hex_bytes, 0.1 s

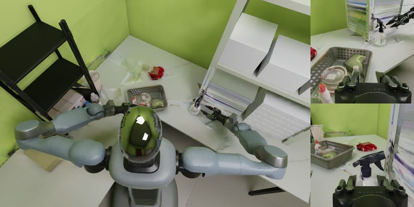R 375 1164 620, -63 34 69, 74 0 67, 49. L -89 1143 603, 82 47 33, 37 1 -93, 38. Camera 1287, 2 87 49, 100 -2 0

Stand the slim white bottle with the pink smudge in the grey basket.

80080080080080080088E78889C71884E8437D5984
